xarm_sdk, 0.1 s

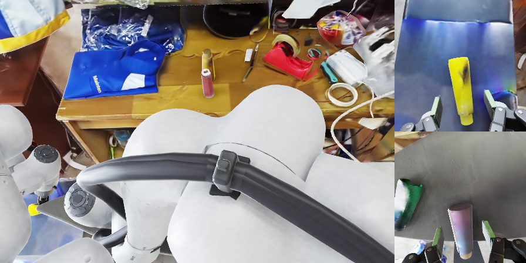R 248 263 -42, 18 -1 -98, -3 -100 1, 66. L 368 686 -257, -12 45 -89, 97 26 -1, 70. Camera -5 -9 845, 53 9 -84, 5 -100 -8
right.set_servo_cartesian([248.4, 262.6, -41.9, 179.6, -10.4, -1.9])
right.set_gripper_position(644)
left.set_servo_cartesian([368.1, 686.1, -257.4, -179.6, -27.5, 104.9])
left.set_gripper_position(681)

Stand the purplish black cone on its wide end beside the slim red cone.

right.set_servo_cartesian([238.6, 262.9, -54.3, 179.6, -10.4, -1.9])
right.set_gripper_position(638)
left.set_servo_cartesian([368.0, 686.1, -257.4, -179.7, -27.5, 104.9])
left.set_gripper_position(683)
